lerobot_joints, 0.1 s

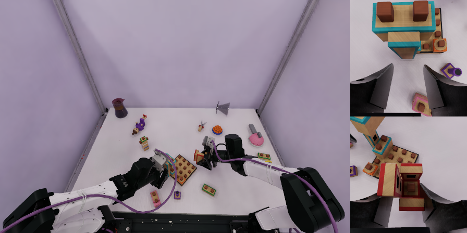R joints 18 81 33 12 -46 -30, 286 -98 103, 31 87 -39, 95 -32 3, 47. L joints -48 62 21 8 -5 -3, 218 88 80, 62 -58 -52, -68 -74 1, 57. Camera -126 16 825, 70 2 -71, 2 -100 -1
{"right_j1.pos": 17.5, "right_j2.pos": 80.6, "right_j3.pos": 33.4, "right_j4.pos": 12.3, "right_j5.pos": -45.8, "right_j6.pos": -29.6, "right_grip.pos": 55, "left_j1.pos": -48.0, "left_j2.pos": 61.7, "left_j3.pos": 21.2, "left_j4.pos": 8.4, "left_j5.pos": -4.9, "left_j6.pos": -3.0, "left_grip.pos": 67}

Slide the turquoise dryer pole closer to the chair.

{"right_j1.pos": 17.4, "right_j2.pos": 80.7, "right_j3.pos": 33.4, "right_j4.pos": 12.3, "right_j5.pos": -46.1, "right_j6.pos": -29.6, "right_grip.pos": 1, "left_j1.pos": -48.6, "left_j2.pos": 62.5, "left_j3.pos": 21.6, "left_j4.pos": 10.8, "left_j5.pos": -7.1, "left_j6.pos": -3.5, "left_grip.pos": 65}
